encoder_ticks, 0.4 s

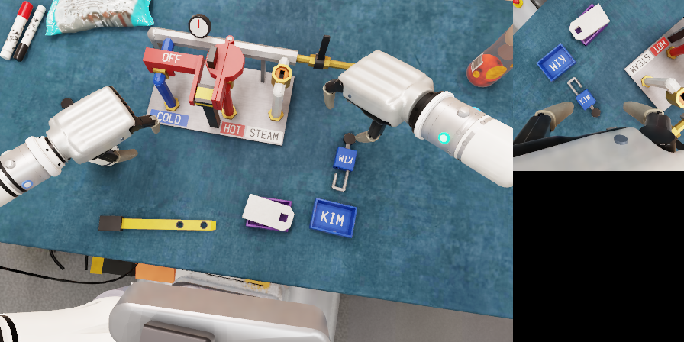R joints 85 -60 -47 -107 -75 76 14, 352 -154 211, -23 20 -95, 68 73 0, 57, tips -3 60 127, -3 137 134, -9 86 77, -27 85 72, -46 91 69. L joints -17 -68 -9 -104 114 57 16, 284 171 157, 11 -37 -92, 71 -62 33, 45, tips -2 63 135, -1 130 143, 10 86 85, 28 87 81, 46 93 78. Camera 127 -52 755, 22 4 -97, 15 -99 -1
3012,1365,1516,834,1193,2908,2208,57,-3,60,127,-3,137,134,-9,86,77,-27,85,72,-46,91,69,1850,1277,1949,860,3341,2693,2233,45,-2,63,135,-1,130,143,10,86,85,28,87,81,46,93,78

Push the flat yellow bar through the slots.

2750,1373,1495,946,1067,3085,2083,63,-3,61,127,-3,137,134,-9,86,77,-27,85,72,-46,91,69,2097,1167,2031,903,3288,2788,2248,52,-2,64,135,-1,130,143,10,86,85,28,87,81,46,93,78
